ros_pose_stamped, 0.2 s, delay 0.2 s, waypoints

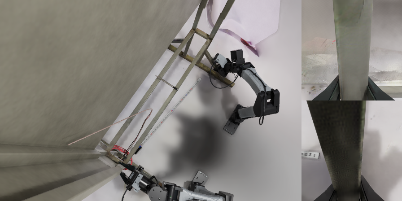R 284 -438 99, 55 -2 -84, -2 -100 1, 22. L 411 351 451, 99 2 10, 2 -100 0, 26. Camera 334 236 1385, 13 -20 -97, -83 -56 0
right_pose: {position: {x: 0.2836, y: -0.4379, z: 0.0990}, orientation: {x: 0.958, y: -0.009, z: 0.287, w: 0.007}}
right_gripper: {position: 0.0220}
left_pose: {position: {x: 0.4107, y: 0.3515, z: 0.4509}, orientation: {x: -0.669, y: -0.006, z: -0.743, w: 0.008}}
left_gripper: {position: 0.0264}

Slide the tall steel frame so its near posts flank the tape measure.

right_pose: {position: {x: 0.2422, y: -0.4450, z: 0.0900}, orientation: {x: 0.966, y: -0.053, z: 0.250, w: 0.026}}
right_gripper: {position: 0.0000}
left_pose: {position: {x: 0.4082, y: 0.3272, z: 0.4687}, orientation: {x: -0.654, y: 0.043, z: -0.755, w: -0.027}}
left_gripper: {position: 0.0000}
